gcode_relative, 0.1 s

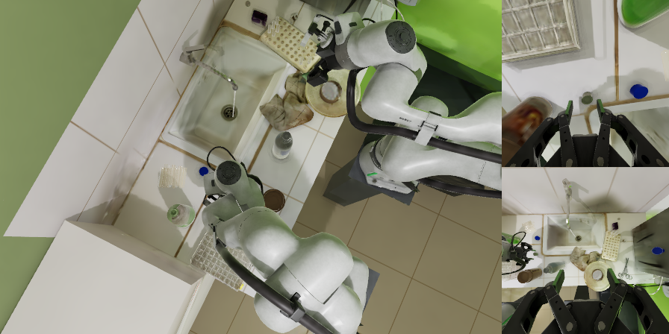R 350 -305 398, 47 -1 -88, 1 -100 2, 91. L 411 70 41, -2 -1 -100, 99 -15 -2, 56. Camera 283 209 1526, 8 -15 -99, -90 -45 0

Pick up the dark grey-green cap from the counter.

T2 G91 G1 X0.0 Y0.0 Z0.0 A0.0 B0.0 C0.0 S56.3
